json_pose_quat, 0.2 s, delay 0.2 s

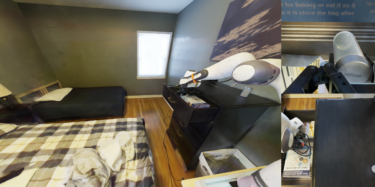R 743 8 -133, 18 0 -98, -2 100 -1, 44. Camera -47 585 353, 88 -10 -46, -10 -99 2
{"arm": {"position": [0.743, 0.008, -0.133], "rotation": [0.092, -0.009, 0.996, -0.003], "gripper": 0.044}}

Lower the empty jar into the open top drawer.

{"arm": {"position": [0.746, 0.006, -0.132], "rotation": [0.106, -0.008, 0.994, 0.000], "gripper": 0.004}}
